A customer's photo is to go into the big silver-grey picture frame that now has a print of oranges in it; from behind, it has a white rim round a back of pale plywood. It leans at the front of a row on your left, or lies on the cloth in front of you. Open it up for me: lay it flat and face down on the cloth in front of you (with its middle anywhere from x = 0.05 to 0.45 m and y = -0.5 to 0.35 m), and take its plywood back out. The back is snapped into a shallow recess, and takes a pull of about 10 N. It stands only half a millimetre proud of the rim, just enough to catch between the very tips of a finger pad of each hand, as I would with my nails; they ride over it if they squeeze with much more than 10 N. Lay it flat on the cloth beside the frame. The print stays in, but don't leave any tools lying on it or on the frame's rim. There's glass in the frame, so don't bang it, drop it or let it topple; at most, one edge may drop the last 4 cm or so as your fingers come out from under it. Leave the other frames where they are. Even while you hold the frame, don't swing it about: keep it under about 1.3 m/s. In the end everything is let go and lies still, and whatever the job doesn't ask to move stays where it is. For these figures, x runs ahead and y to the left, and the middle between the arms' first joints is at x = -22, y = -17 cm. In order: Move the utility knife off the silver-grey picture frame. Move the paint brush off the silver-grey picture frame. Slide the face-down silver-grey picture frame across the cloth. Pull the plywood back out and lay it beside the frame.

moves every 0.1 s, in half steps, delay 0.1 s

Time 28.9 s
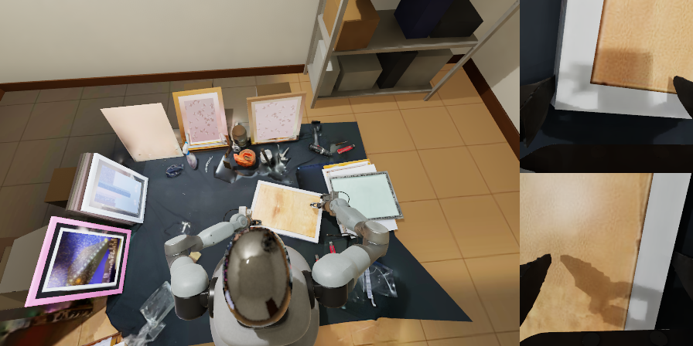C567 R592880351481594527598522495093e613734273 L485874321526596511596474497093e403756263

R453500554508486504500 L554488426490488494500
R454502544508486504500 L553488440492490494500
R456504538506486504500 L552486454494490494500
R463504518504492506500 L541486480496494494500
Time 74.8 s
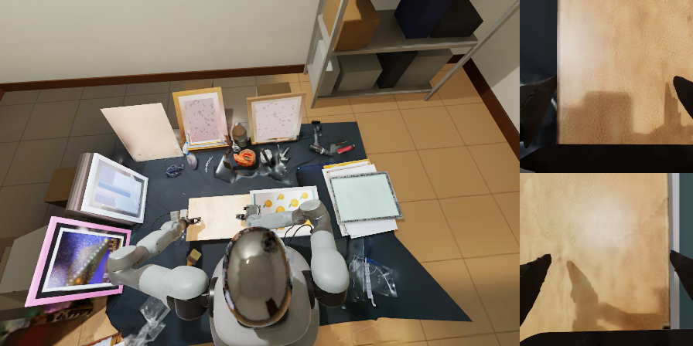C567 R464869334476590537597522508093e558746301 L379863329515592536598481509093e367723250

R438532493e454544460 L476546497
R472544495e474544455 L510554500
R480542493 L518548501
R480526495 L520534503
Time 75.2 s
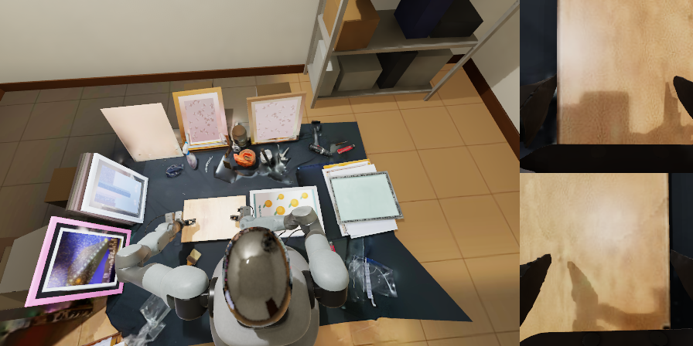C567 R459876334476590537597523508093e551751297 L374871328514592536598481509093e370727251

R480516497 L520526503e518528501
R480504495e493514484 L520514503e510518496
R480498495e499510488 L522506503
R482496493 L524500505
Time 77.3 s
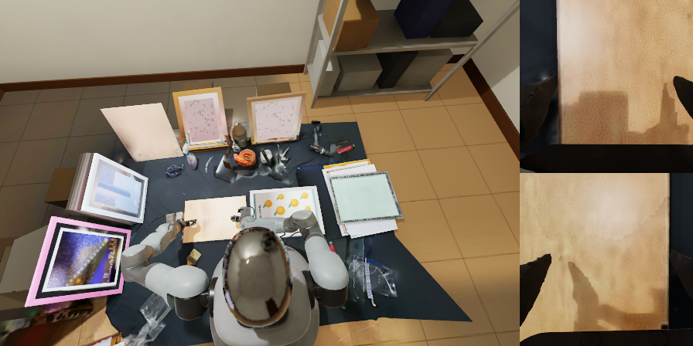C567 R459878334476590537597523509093e552754293 L373873327516592535598480508093e371729251

R520432495 L482424497
R516410491 L486410489
R515402481e562486503 L493404480
R509420478e550494494 L495420480
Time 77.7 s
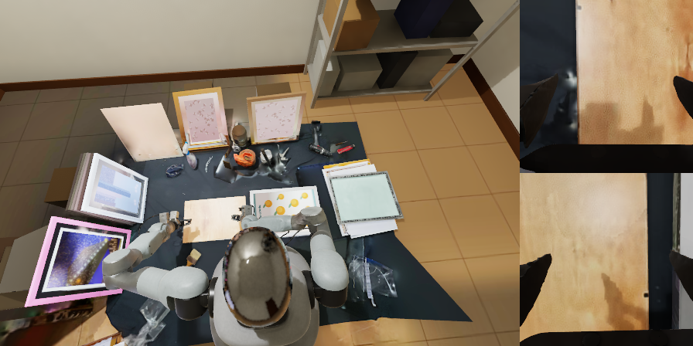C567 R463860331476590538597522509093e562751296 L369855324515593535598481508093e364716245

R507442480 L499438488
R509472488 L500468496
R508490502 L496488502
R512502507 L496498500
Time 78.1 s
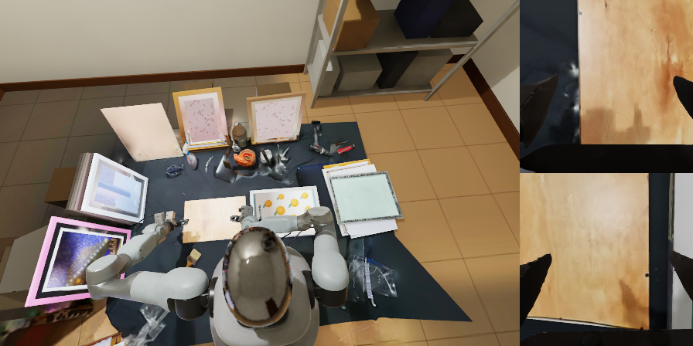C567 R462853328475589537597523510093e567750296 L370847323516592535598481508093e360708240

R512504505 L492498500
R512504505 L490498502
R512504505 L488500501
R508504504 L490500502e500504492
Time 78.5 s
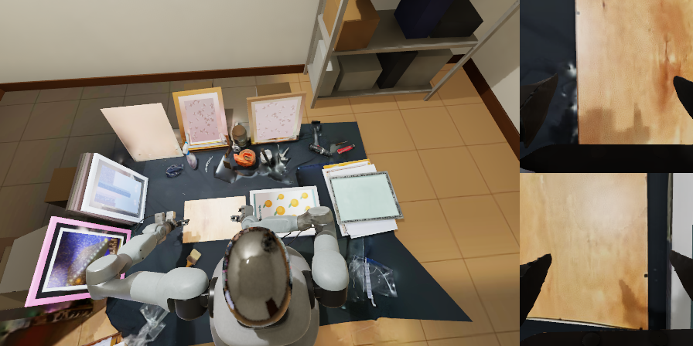C567 R463853328475590537597523509093e568750296 L370847323516592535598481508093e360708240

R504502502 L494500500
R504502502
hold
hold
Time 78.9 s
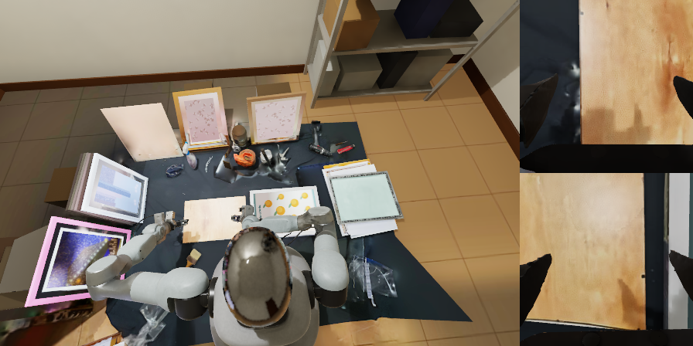C567 R464853329476590537597523509093e568750296 L369847323515592535598481508093e360708239

hold
hold
hold
hold
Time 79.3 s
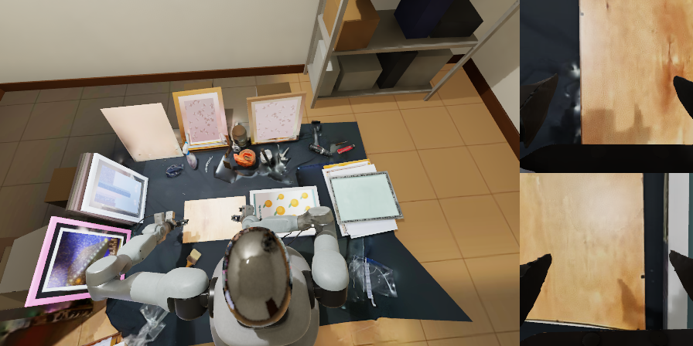C567 R464853329476590537597523509093e568750296 L369847323515592535598481508093e360708239

hold
hold
hold
hold
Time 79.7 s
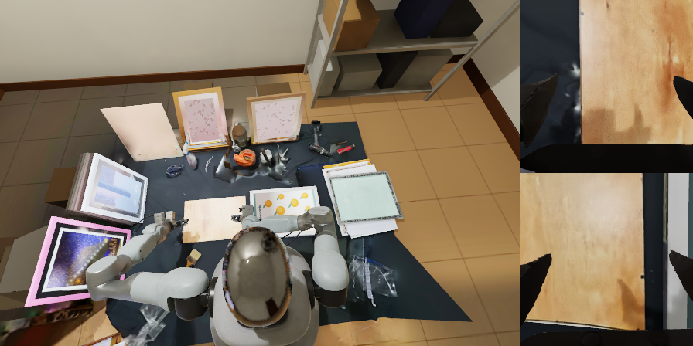C567 R464853329476590537597523509093e568749296 L369847323515592535598481508093e360708239

hold
hold
hold
hold
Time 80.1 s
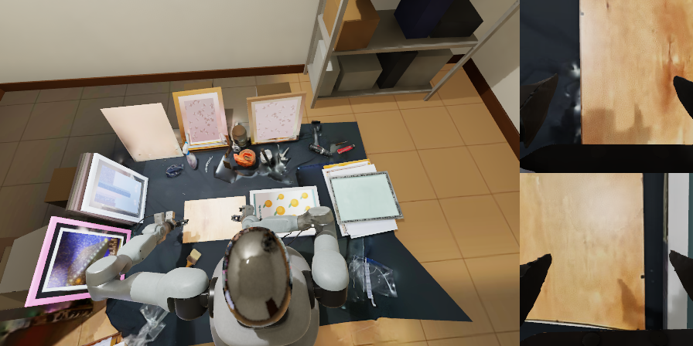C567 R464853329476590537597523509093e568749296 L369847323515592535598481508093e360708239

hold
hold
hold
hold
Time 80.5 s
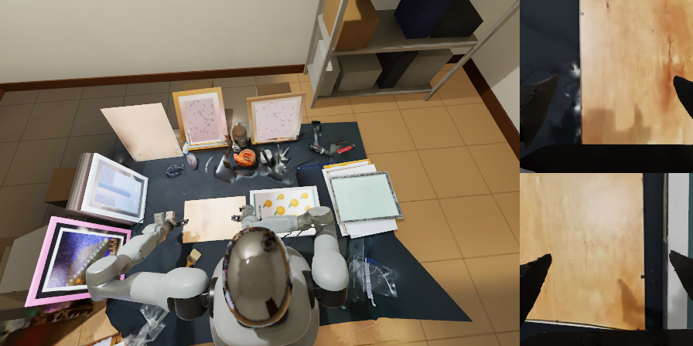C567 R464853329476590537597523509093e568749296 L369847323515592535598481508093e360708239

done
